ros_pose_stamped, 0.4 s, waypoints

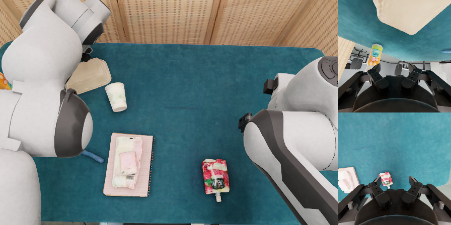R 369 -285 225, 0 0 -100, -16 -99 0, 85. L 578 412 123, -56 67 -48, -70 -70 -16, 85. Camera 172 -29 865, 37 0 -93, 3 -100 1
right_pose: {position: {x: 0.3694, y: -0.2847, z: 0.2252}, orientation: {x: -0.997, y: 0.078, z: 0.001, w: 0.002}}
right_gripper: {position: 0.0847}
left_pose: {position: {x: 0.5779, y: 0.4121, z: 0.1226}, orientation: {x: -0.809, y: 0.294, z: 0.440, w: 0.256}}
left_gripper: {position: 0.0846}

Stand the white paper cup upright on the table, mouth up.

right_pose: {position: {x: 0.3690, y: -0.2846, z: 0.2248}, orientation: {x: -0.997, y: 0.078, z: 0.002, w: 0.002}}
left_pose: {position: {x: 0.5599, y: 0.2971, z: 0.1289}, orientation: {x: -0.925, y: 0.088, z: 0.349, w: 0.123}}
left_gripper: {position: 0.0848}
